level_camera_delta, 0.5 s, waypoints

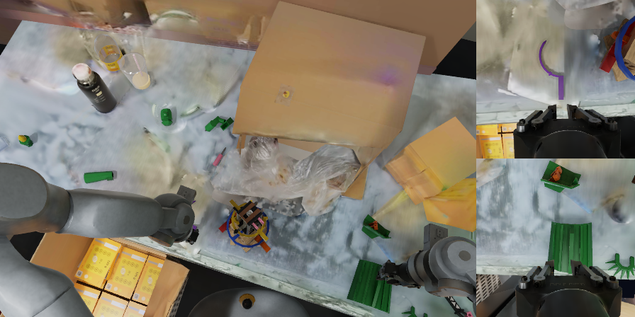R 379 1024 39, -11 99 -7, 95 8 -31, 28. L -150 1083 155, -1 100 0, 94 1 -35, 18. Camera 1158, 0 94 34, 100 0 0

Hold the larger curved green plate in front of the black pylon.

R517514481490499494501 L500500500500500500499
